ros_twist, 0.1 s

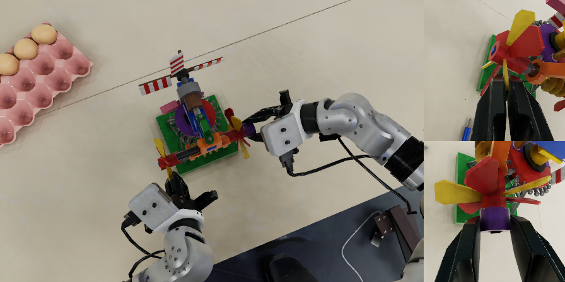R 337 -88 110, 31 73 -61, 87 5 49, 24. L 298 64 116, 86 -8 -50, 20 -85 49, 2. Camera 141 53 829, 26 -9 -96, -33 -94 0

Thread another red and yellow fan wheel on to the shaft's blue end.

right_twist: {linear: {x: 0.000, y: 0.000, z: 0.000}, angular: {x: 0.00, y: 0.00, z: 0.00}}
right_gripper: {position: 0.000}
left_twist: {linear: {x: 0.006, y: -0.010, z: 0.001}, angular: {x: -0.01, y: 0.01, z: 0.02}}
left_gripper: {position: 0.000}
